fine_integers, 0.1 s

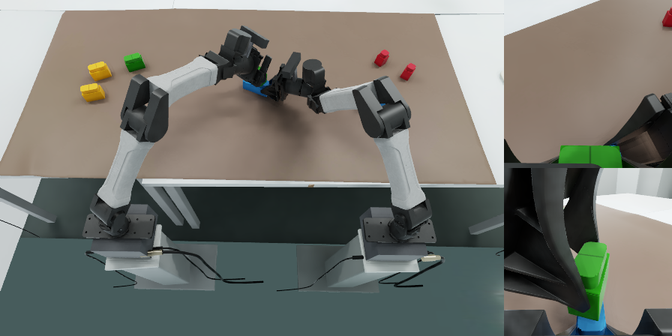R 499 -21 23, 41 89 -19, 91 -42 -1, 28. L 512 13 76, 62 -53 -58, -65 -76 0, 60. Camera -222 18 860, 44 1 -90, 1 -100 0
49878,-2102,2344,-16929,-10739,-13782,2834,51223,1340,7599,23842,-8770,12320,5980

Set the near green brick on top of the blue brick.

49861,-2113,2368,-16926,-10738,-13788,0,51298,1437,7933,23908,-8666,12340,7400
